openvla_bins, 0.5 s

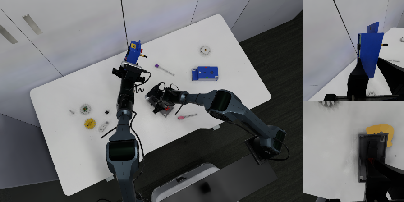R 51 18 1245, -12 18 98, 66 -72 22, 17. L -96 -165 1058, 3 -77 64, 93 25 26, 46. Camera 1229, 2 -26 -96

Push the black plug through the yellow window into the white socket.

132 115 96 146 112 95 7 128 128 128 128 128 128 78
